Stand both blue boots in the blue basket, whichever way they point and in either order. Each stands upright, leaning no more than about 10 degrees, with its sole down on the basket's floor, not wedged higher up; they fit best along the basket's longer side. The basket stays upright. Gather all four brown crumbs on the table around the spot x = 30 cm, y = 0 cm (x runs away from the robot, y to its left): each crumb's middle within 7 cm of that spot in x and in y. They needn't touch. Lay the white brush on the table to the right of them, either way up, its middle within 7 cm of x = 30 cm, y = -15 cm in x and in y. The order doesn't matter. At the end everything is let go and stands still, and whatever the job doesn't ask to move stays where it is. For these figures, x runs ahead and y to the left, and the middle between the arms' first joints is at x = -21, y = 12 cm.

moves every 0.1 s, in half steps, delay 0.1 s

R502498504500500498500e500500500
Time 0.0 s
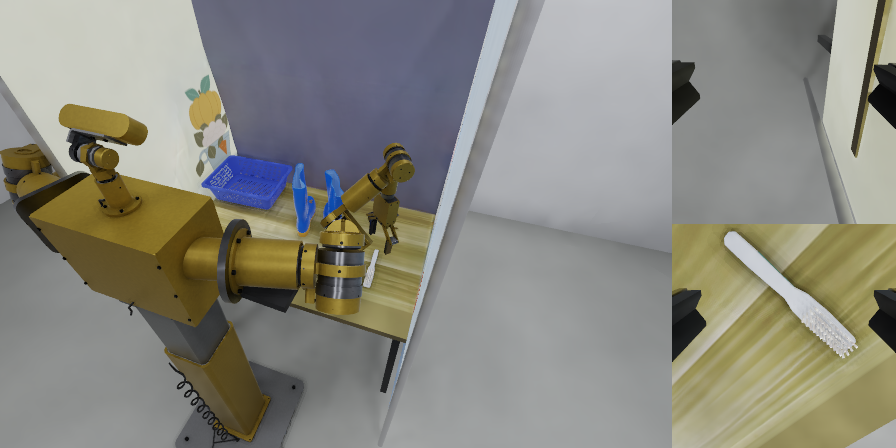C543 R541718455497600500544501410091e501670436 L312707513500600498594500467092e268660507

R503490518504496494500e498498500
R508478539509492489500e496496502
R510466557511490483500e496494502
R509452575513488477500e494492502
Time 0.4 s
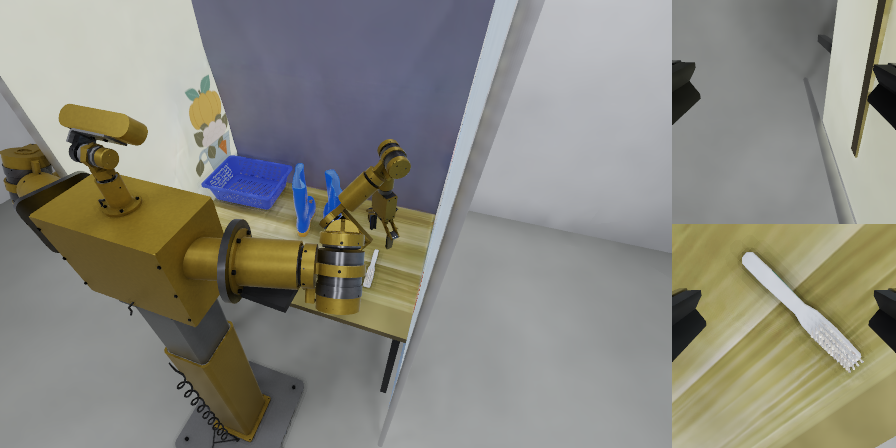C543 R543715461505600505547502412091e500670436 L312707513500600498594500467092e268660507

R502440590518484473500e492492501
R490428602522480471500e490492501
R475420609526478470500e490492499
R455412613528474470500e492494499
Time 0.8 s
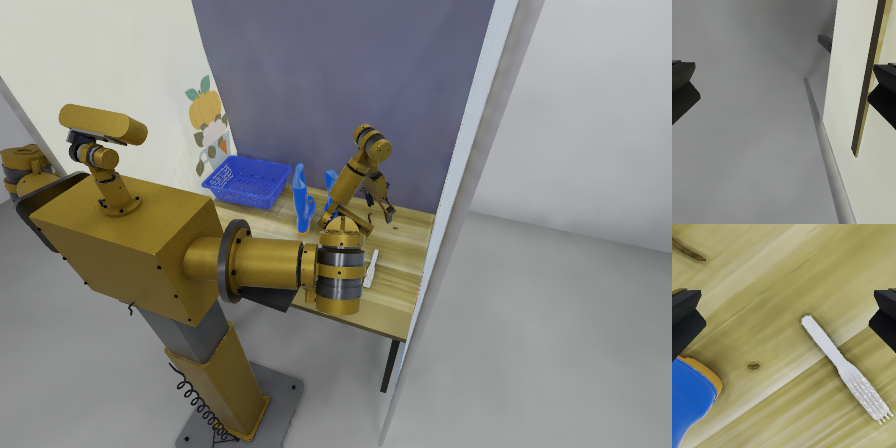C543 R543701482525594522558504419091e498669436 L312707513500600498594500467092e268660507

R435408610528472472500e492492499
R415408605530470472500e494492500
R394414596530468474500e496494498
R379422581528468476500e496494500
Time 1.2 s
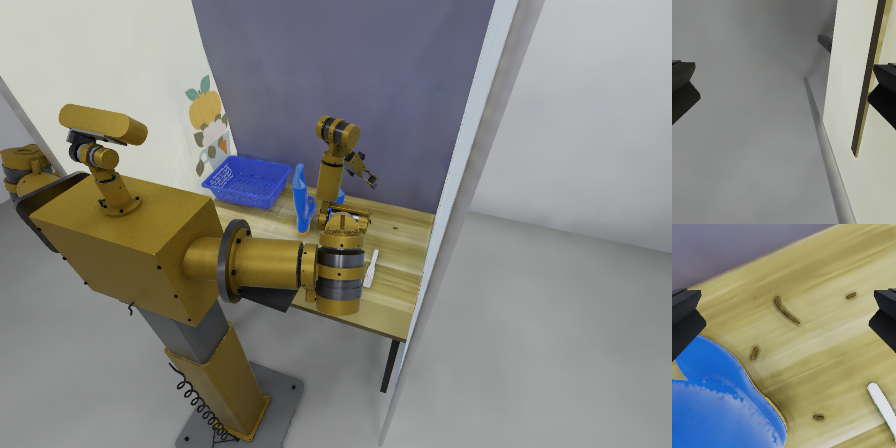C543 R526680507536579549575507434091e496667436 L312707513500600498594500467092e268660507

R370436564523468479500e498492500
R365452548521466483500e500492500
R366466532519468485500e504496500
R375482516515470485500e504494500
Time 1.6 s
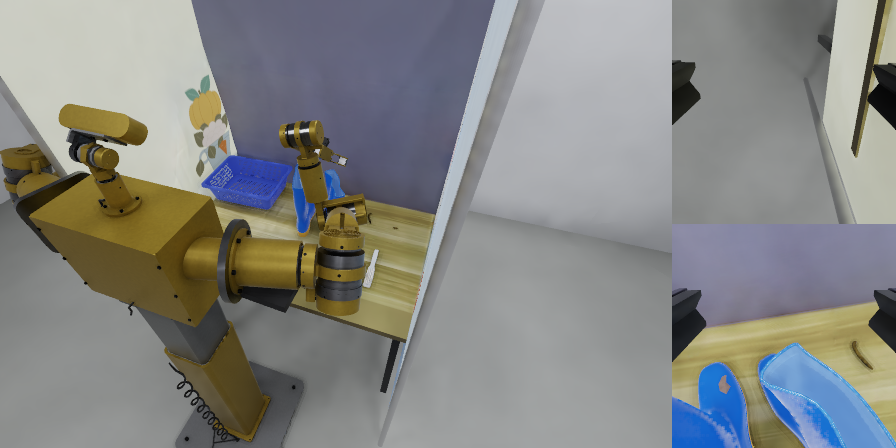C543 R497667520531562572590506456091e496666435 L312707513500600498594500467092e268660507

R389494505511474489500e504494500
R406504498507478490500e502492502
R426508495504482492500e502494502
R450508495502488494500e502496502
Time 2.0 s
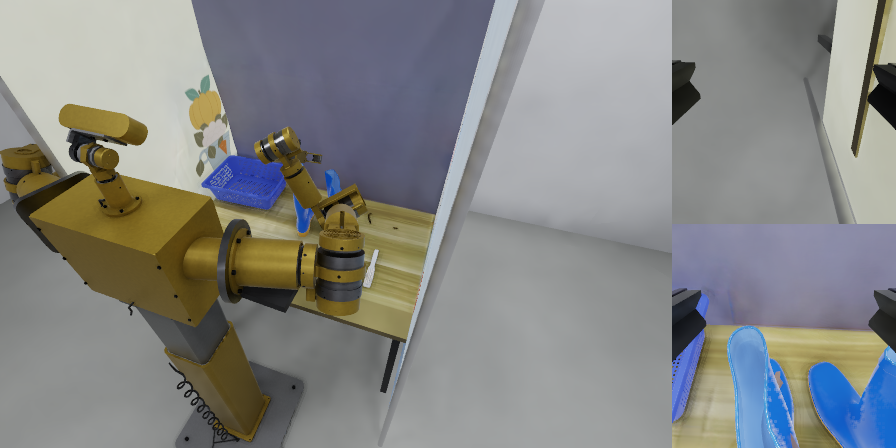C543 R473666522520554582597502475091e497666435 L312707513500600498594500467092e268660507

R476508495500494496500e502496502
R494506498e500498500
R504504498
R506504498
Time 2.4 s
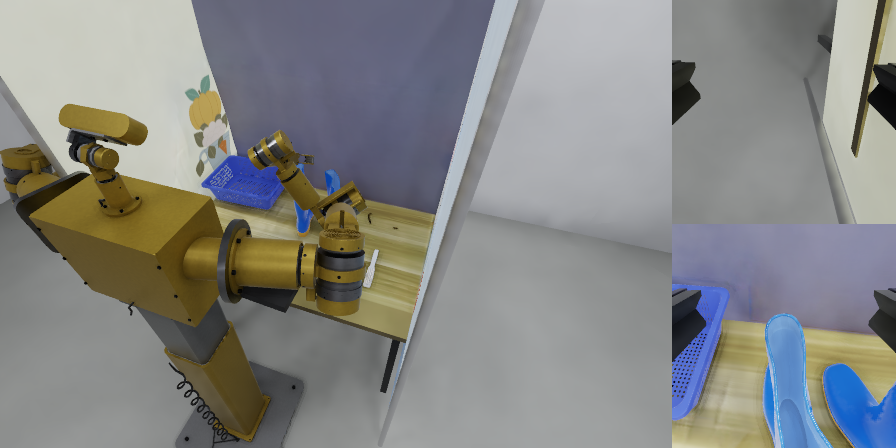C543 R467666521517552584598500480091e497665435 L312707513500600498594500467092e268660507

R506504500
R506504498
R506502498
R504502500
hold
R502512500500498500474
R502524500500496500474
R504532500498494500483
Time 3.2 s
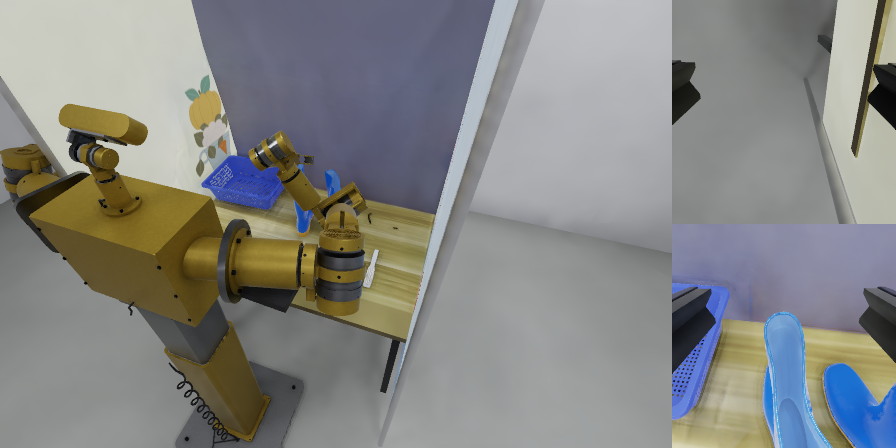C543 R467668521516552584598500481074e498666435 L312707513500600498594500467092e268660507

R504532502498494500500
R506530502500494500500
R506522500e534504498
R506524498e530498500
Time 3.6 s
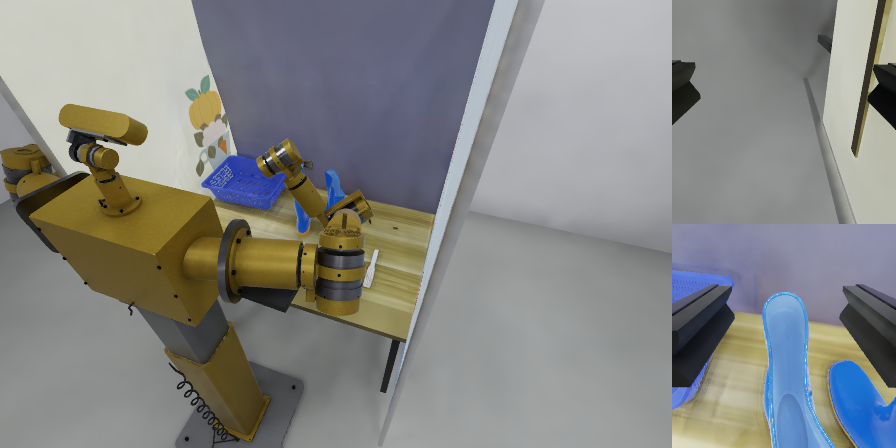C543 R467674521512553584599501486064e503671433 L312707513500600498594500467092e268660507

R506522502
R504528500500498500500
R502532498
R504532500498498498500
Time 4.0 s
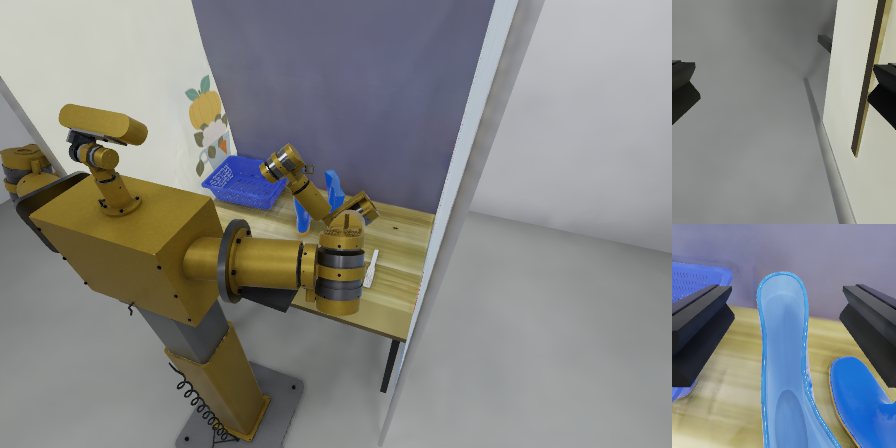C543 R467679522511552584599501487064e507672432 L312707513500600498594500467092e268660507

R502522500e520500499
R504510500500500500460e516494503
R504500502500500500460
R502500500500500500460
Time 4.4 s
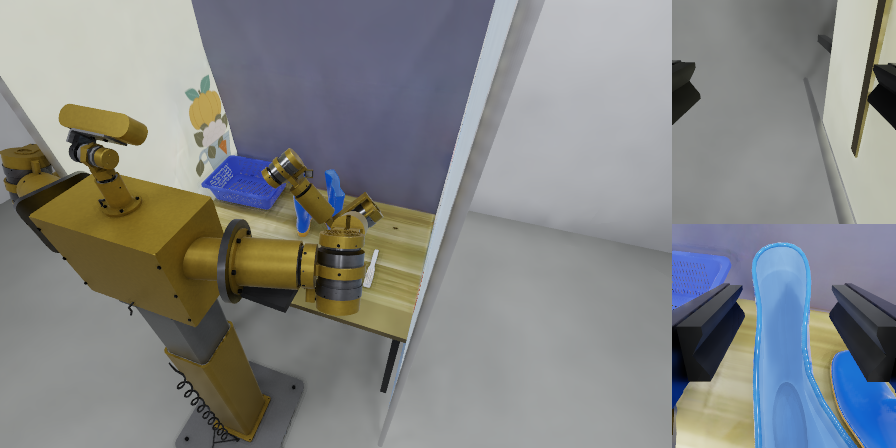C543 R467683521510553584599500488044e510674431 L312707513500600498594500467092e268660507

R502500500500500500466
R500500500500500500474
R500500500500500500474
R500500500500500500474
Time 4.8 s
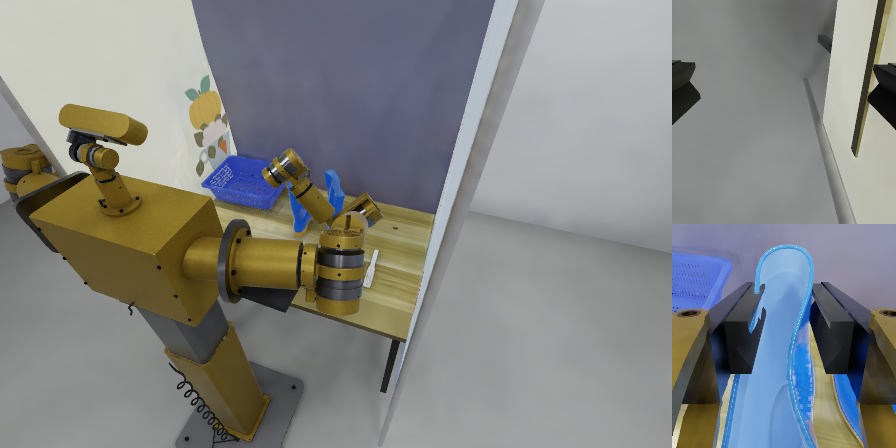C543 R467682522510553584599501488026e510673431 L312707513500600498594500467092e268660507

R500488500
R500476500
R500470500
R498468502
R498468502e505464518
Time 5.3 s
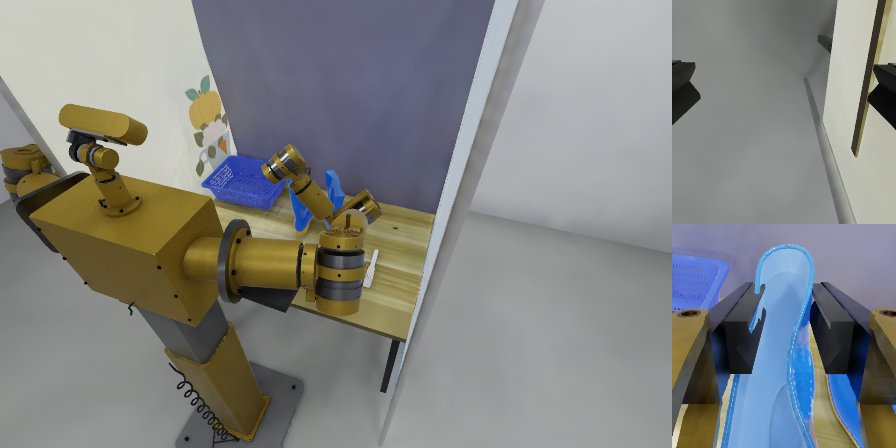C543 R468679521511554584599500487026e510671433 L312707513500600498594500467092e268660507

R500468500e507460518
R504462502
R502470502
R500472502
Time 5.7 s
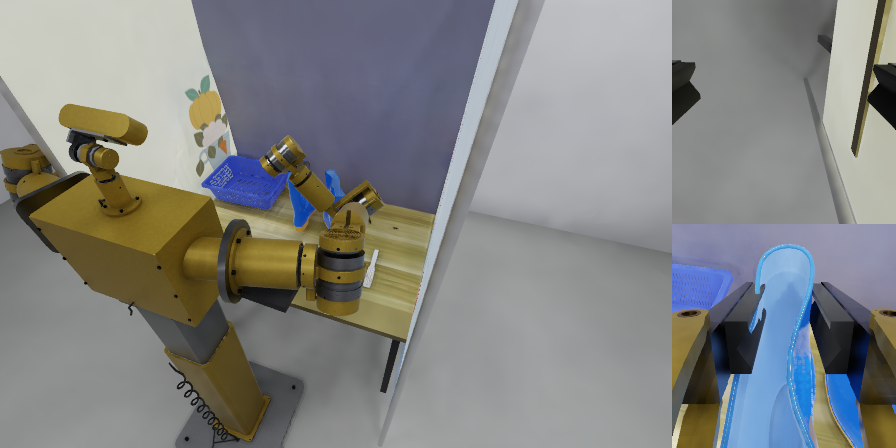C543 R468673521511554584599500487026e510665436 L312707513500600498594500467092e268660507

R498470502
R498468502e501464514
R498468502e505462514
R502464502
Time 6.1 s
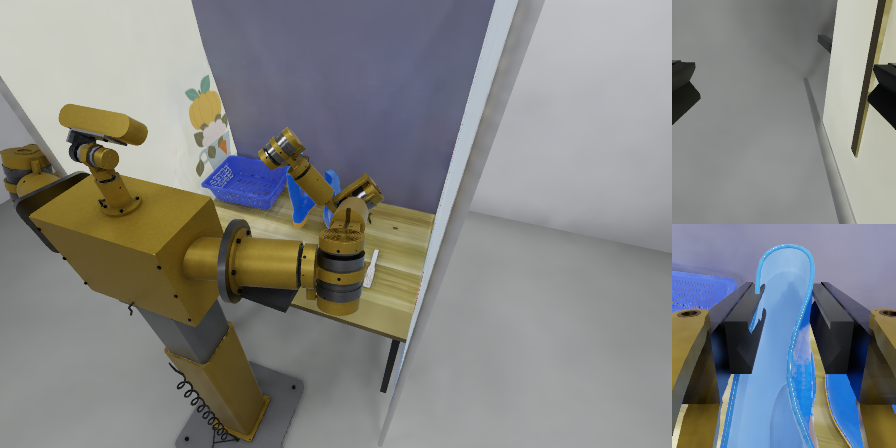C543 R468668521510554584599500488026e509660438 L312707513500600498594500467092e268660507

R502466502
R500468502
R498472500
R498484500
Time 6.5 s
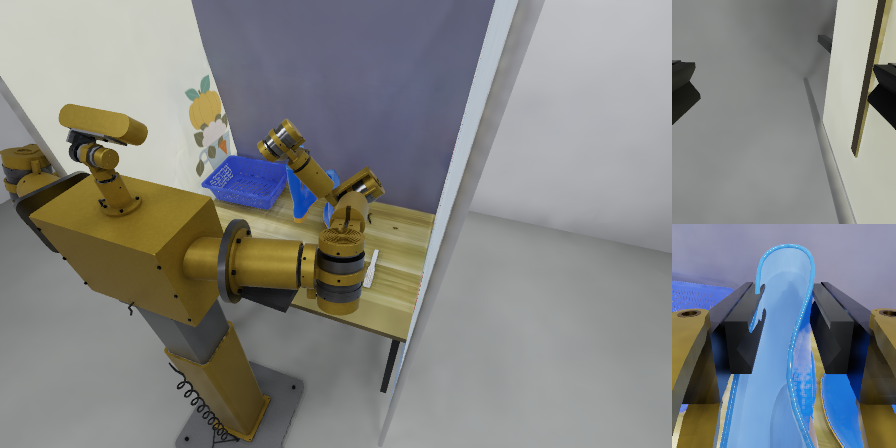C543 R468662521511554584599500487026e509655439 L312707513500600498594500467092e268660507

R500494502e504488502
Re506490502
hold
hold
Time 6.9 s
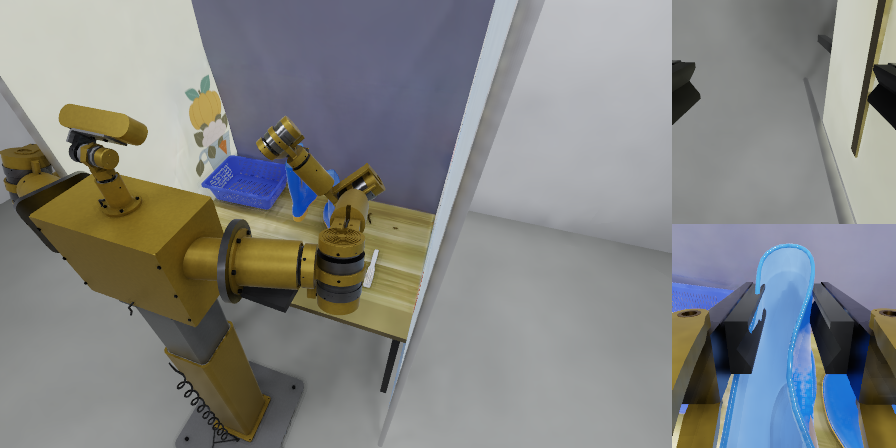C543 R468661521510553584599500488026e510653440 L312707513500600498594500467092e268660507

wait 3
R498498502e498498500
R494496508498498498490e494496502
R487494513496494498490e490496501
R483490521496490498490e488496501
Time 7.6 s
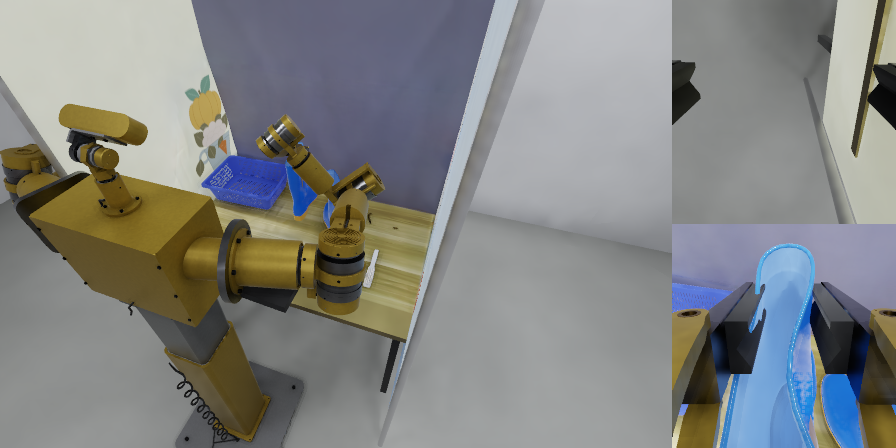C543 R467660523510554584599499489026e509652440 L312707513500600498594500467092e268660507

R478488529494488496490e484494503
R472486532492486496490e478490505
R466484536492482498490e476490504
R463484540494480498490e476490502
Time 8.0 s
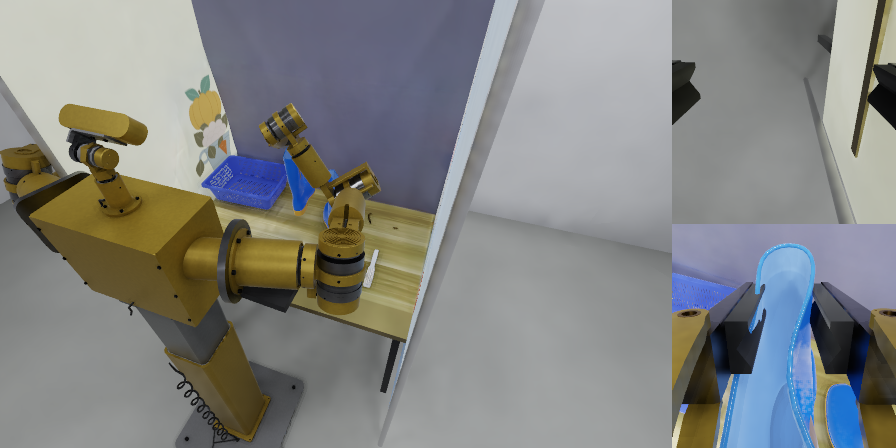C543 R462657529503558582600495500026e505650441 L312707513500600498594500467092e268660507

R461484542494478498490e474488502
R455484543494474498490e470484504
R451484545494472498490e468484502
R449488543494472500490e466482502
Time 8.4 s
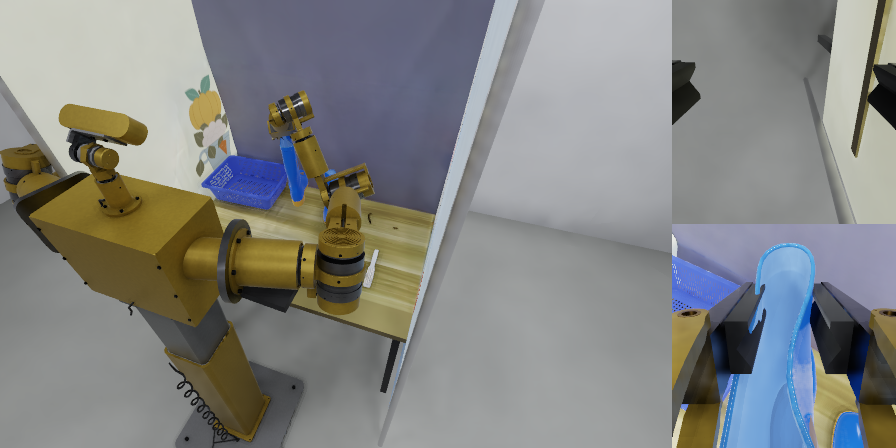C543 R454654539490561579598491519026e499648442 L312707513500600498594500467092e268660507

R443488541496470502490e466482502
R440490536500468502490e468484500
R438492534502470504490e468484500
R436496532502470504490e468480500
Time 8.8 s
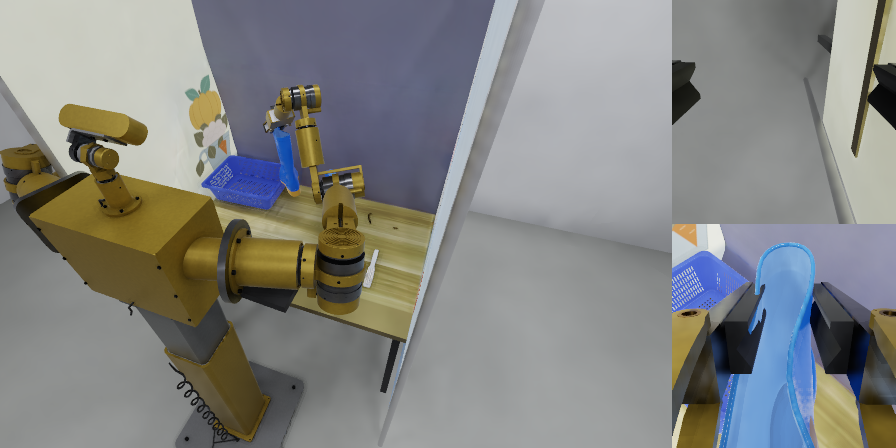C543 R442651548472562574590491542026e493644442 L312707513500600498594500467092e268660507

R432498526502470504490e468478498
R431496522504470504490e470480498
R429496516506472506490e472482498
R431500512507474508490e474486496
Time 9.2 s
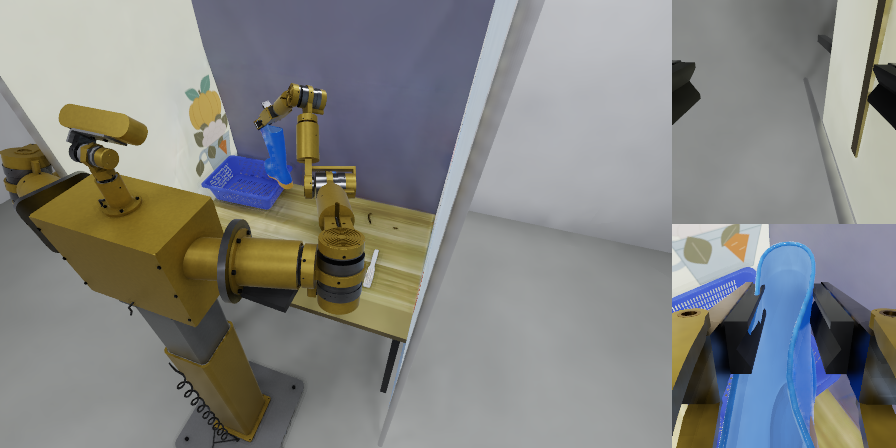C543 R428650554455559567579490561026e486640442 L312707513500600498594500467092e268660507

R433500508508476506490e476486497
R436502504506480506490e478484497
R438498500508482506490e480484497
R444500496506484506490e482488497
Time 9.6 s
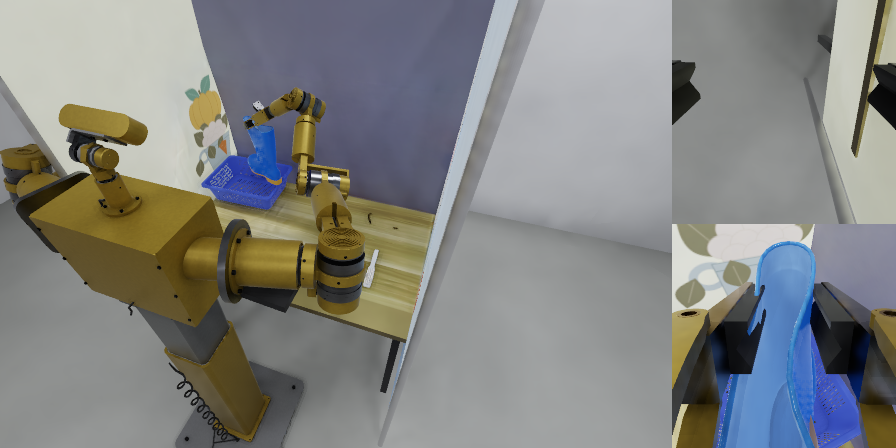C543 R414650556441552562567489573026e482637441 L312707513500600498594500467092e268660507

R452502497506486504490e486486497
R460498497506488504490e488490497
R472498496502492504490e492492498
R482498497e496494500
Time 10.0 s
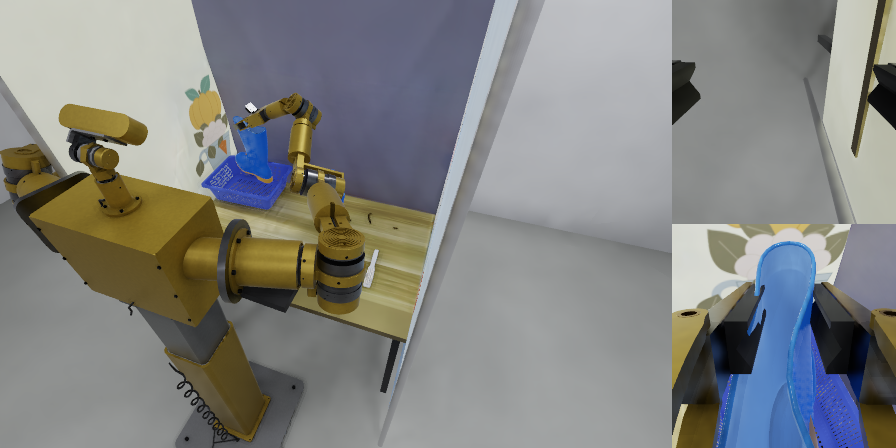C543 R405651556434548558560488579027e479635440 L312707513500600498594500467092e268660507

R494498498e498500500
R498498498
hold
hold
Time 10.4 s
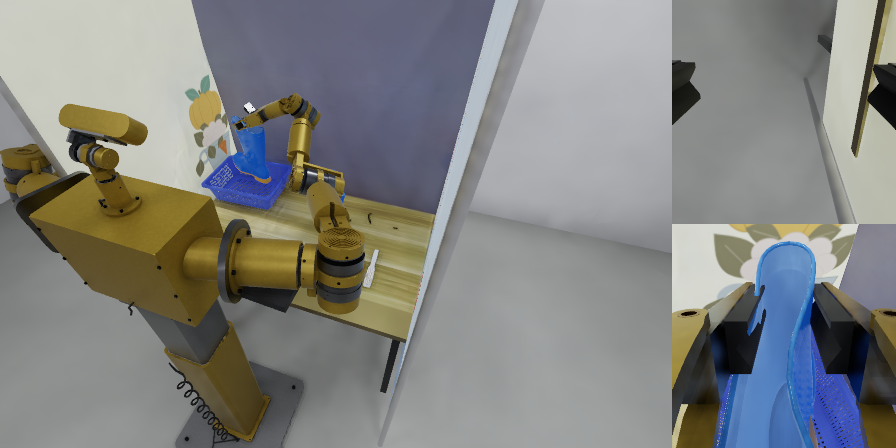C543 R404650556433547557560488579027e478635440 L312707513500600498594500467092e268660507

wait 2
R500512502
R502524504
R502530504
R502532506
R504530506
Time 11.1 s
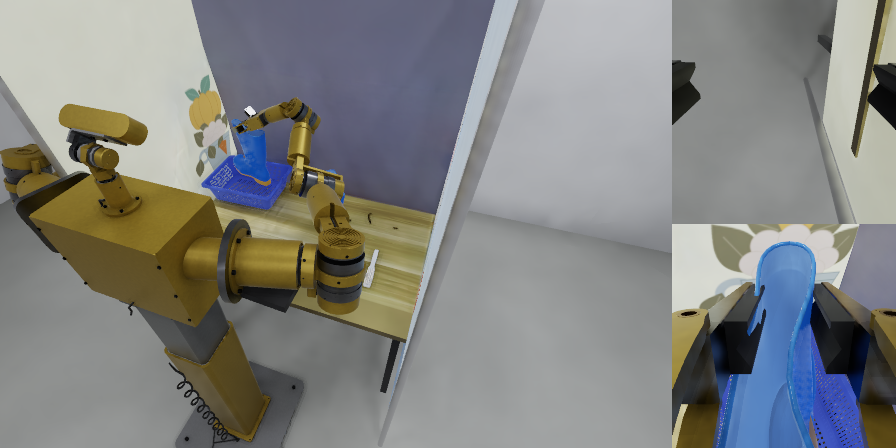C543 R404655556433547557559488580027e479637440 L312707513500600498594500467092e268660507

R504530504e518520503
R504530504e520520503
R510534507
R504520504
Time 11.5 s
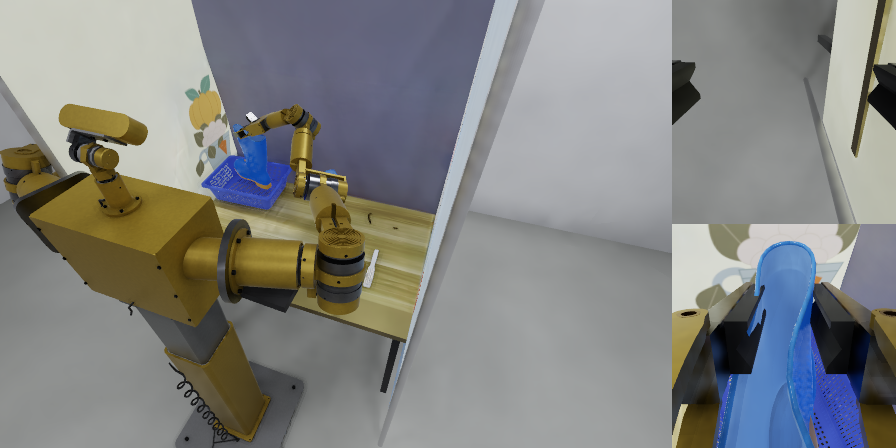C543 R404660557433547557559488580027e481640441 L312707513500600498594500467092e268660507

R502518502
R504524504
R504530506
R502530506
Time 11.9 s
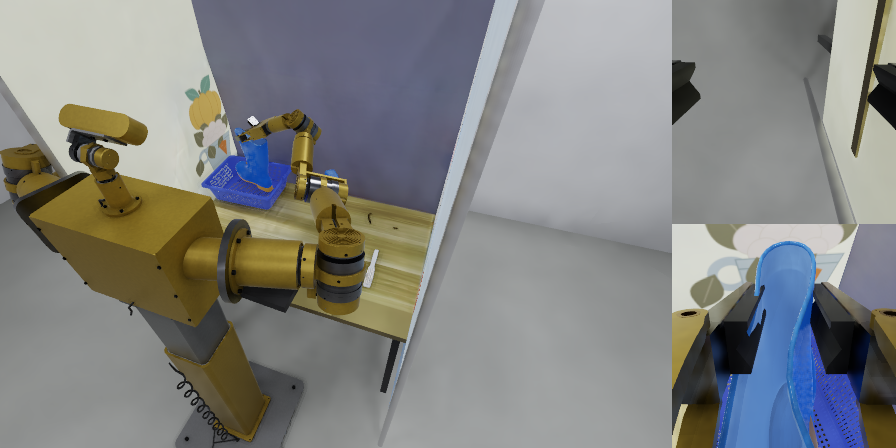C543 R404665558433547557559488580027e481642440 L312707513500600498594500467092e268660507

R502528504e516512501
R504530504e518512501
R510534507
R506524504
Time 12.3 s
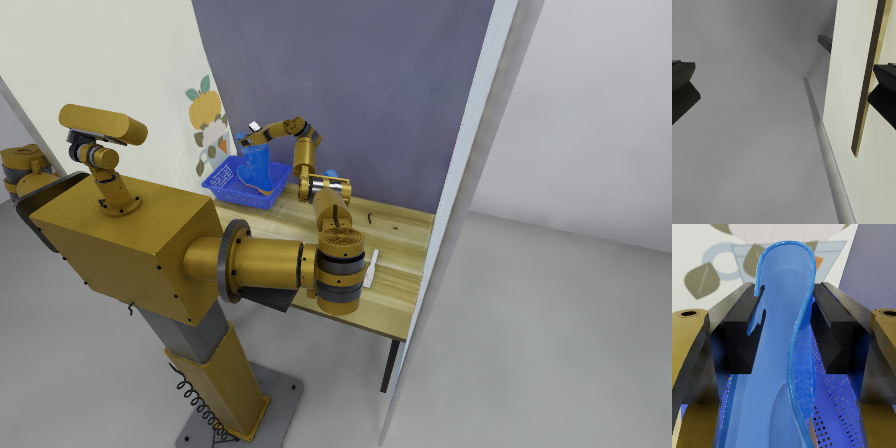C543 R405671559433547557559488580027e483643441 L312707513500600498594500467092e268660507

R502524504
R502528506
R502530504
R504528504
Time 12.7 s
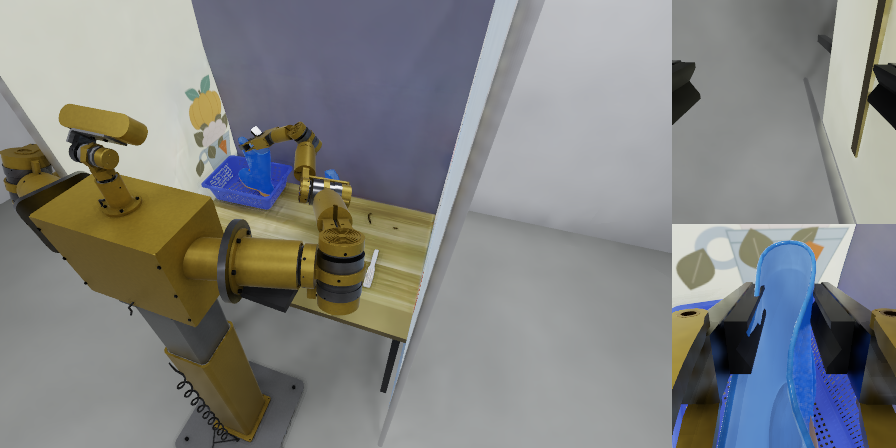C543 R405676560433547557559488580027e483644441 L312707513500600498594500467092e268660507

R504520502
R502508502500502500540
R502504502500502498540
R500502500500500498540e508496502
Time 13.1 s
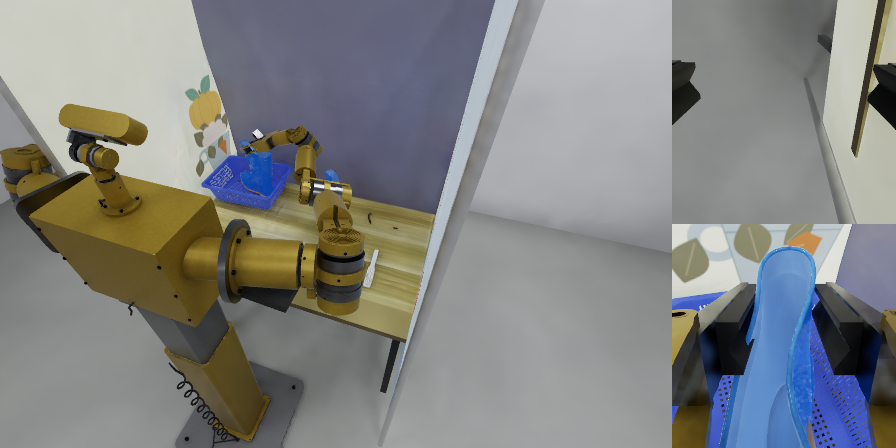C543 R406679561433547558560488579042e484645441 L312707513500600498594500467092e268660507

R500500498500500500539
R504504500500500500524
R502504500500500500513
hold
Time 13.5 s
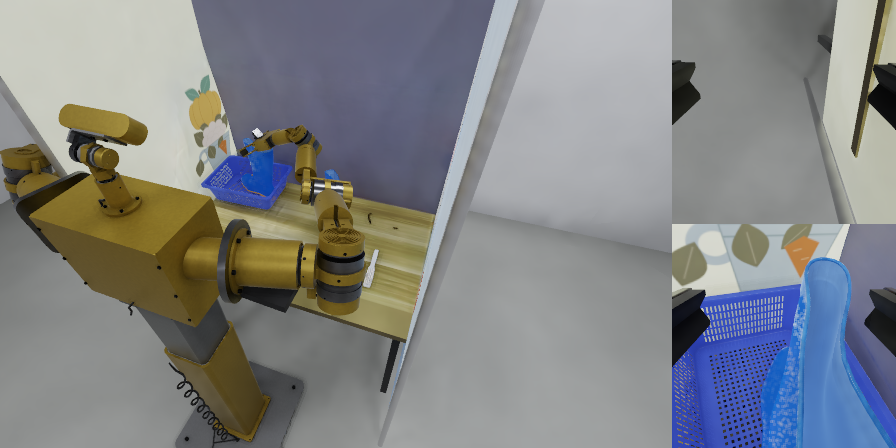C543 R406678562433546558560487579089e484645441 L312707513500600498594500467092e268660507

hold
hold
hold
R502488498
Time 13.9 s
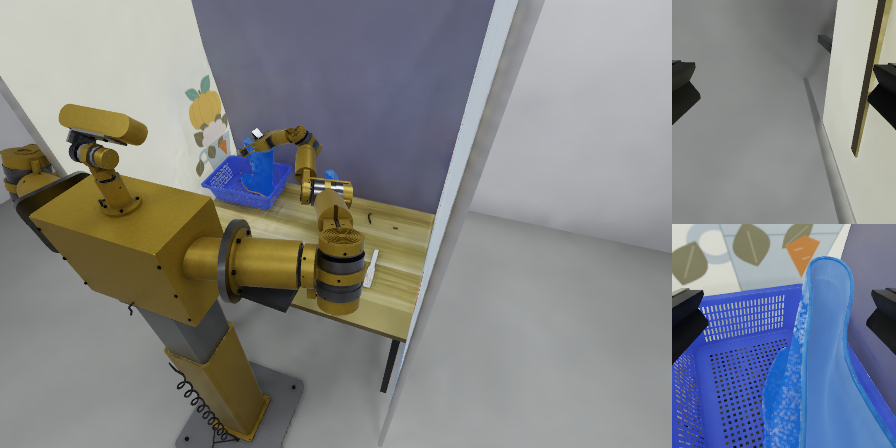C543 R406678561433547558560487579089e485645441 L312707513500600498594500467092e268660507

R504476496
R506472498
R506472498
R506472496
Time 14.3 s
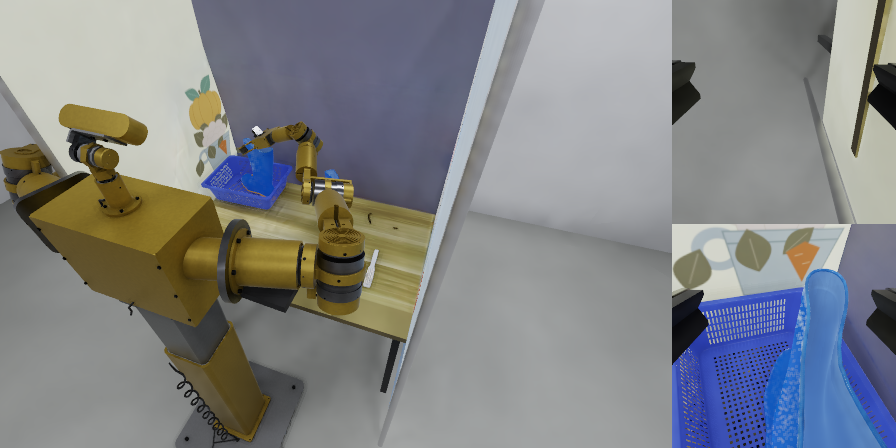C543 R406674560433547558560488579089e485645441 L312707513500600498594500467092e268660507

R506472496
R506472498
R506470498
R504480498
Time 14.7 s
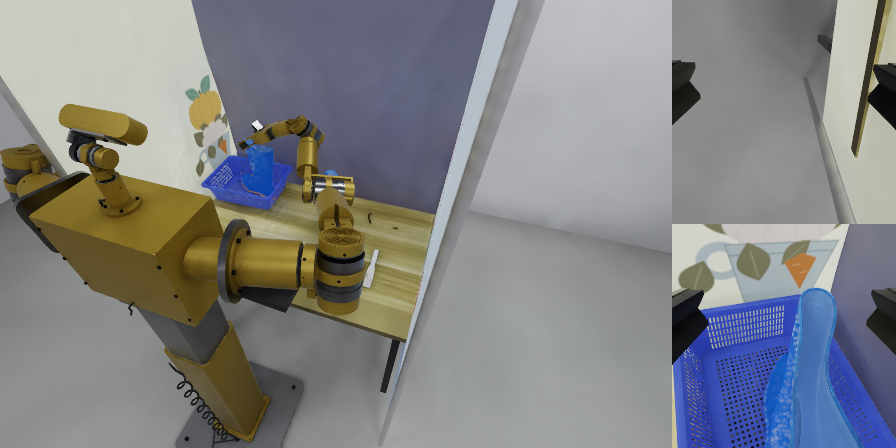C543 R407669560433547558560488579089e486644441 L312707513500600498594500467092e268660507

R502492500
Re510494503
Re510494503
hold
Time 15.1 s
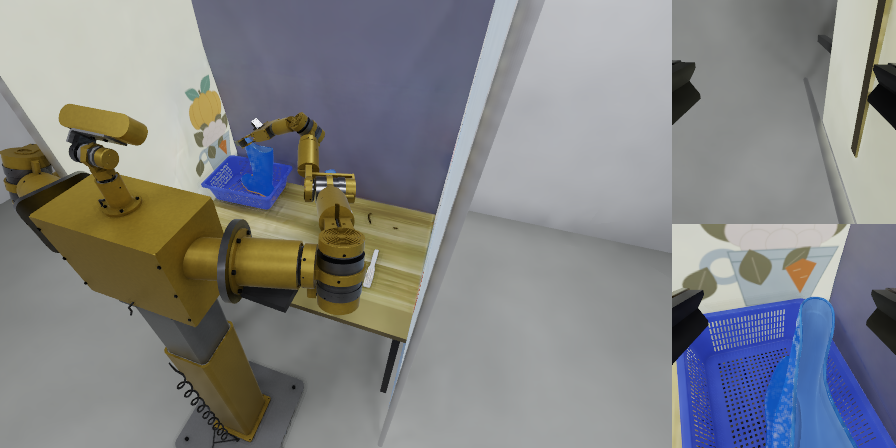C543 R407667559433547558560488579089e487643441 L312707513500600498594500467092e268660507

hold
hold
hold
hold
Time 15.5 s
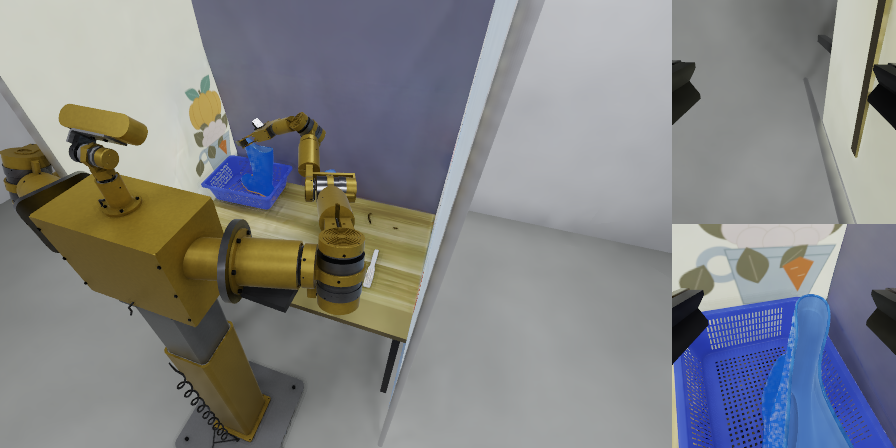C543 R408667559433547558560487579089e487643441 L312707513500600498594500467092e268660507

hold
hold
hold
R502498498e502498500
R508490497498500502500e504502500
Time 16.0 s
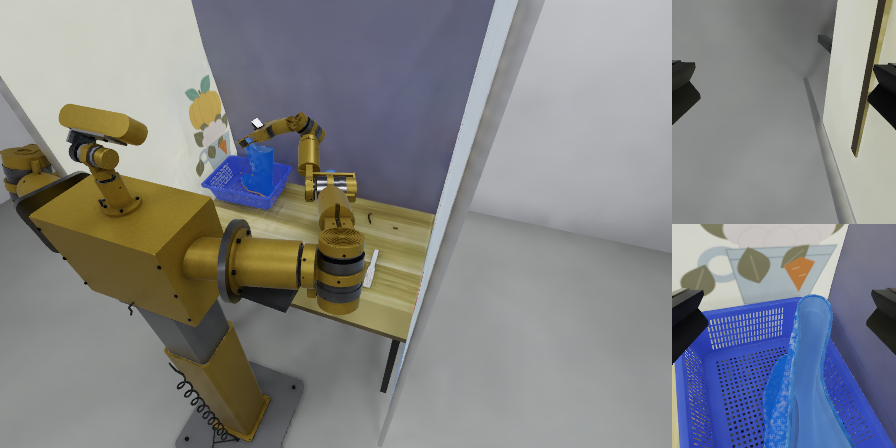C543 R408667559433547558560487579089e488643441 L312707513500600498594500467092e268660507

R518480495498500504500e508506501
R529470490498500508500e514516501
R543464487499500508500e520524501
R557466484498500508500e522528499
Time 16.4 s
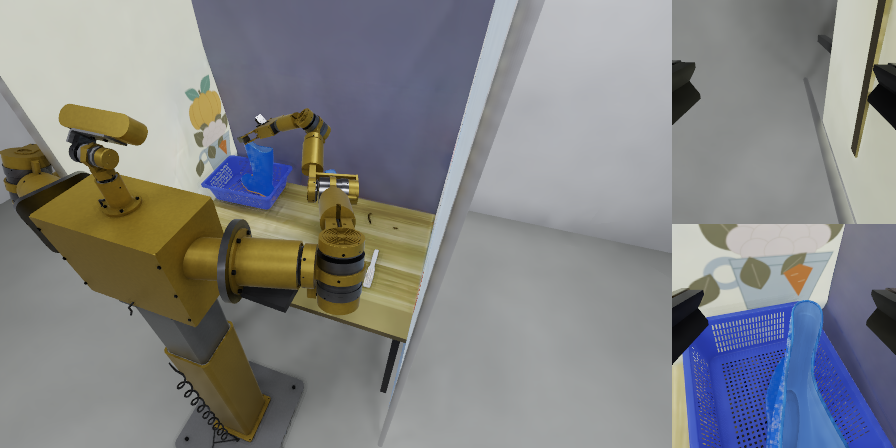C543 R412661557431545557560491580089e490645442 L312707513500600498594500467092e268660507

R571466480498502508500e526528500
R584464475498504508500e530534498
R596474466496506506500e532536496
R609480461496508504500e532538496
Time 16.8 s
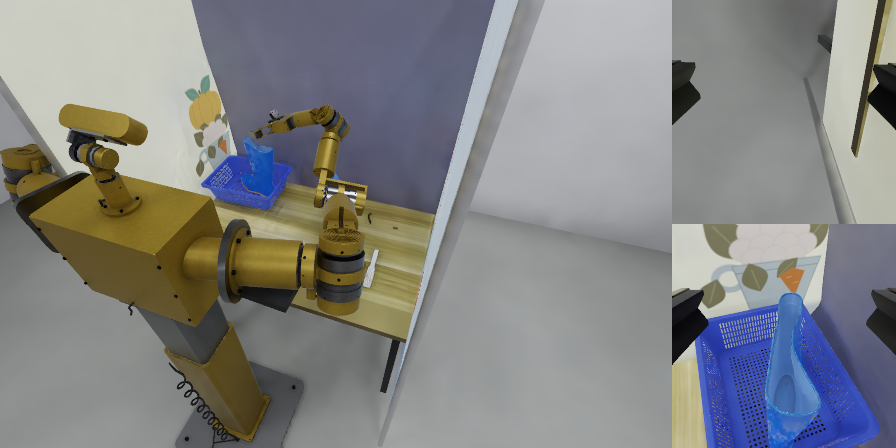C543 R427653551429542556561497579089e495651442 L312707513500600498594500467092e268660507

R617490455496508502500e534538494
R622500448494510500500e537538492
R624512442494514496500e537540490
R622520436494516494500e537540488
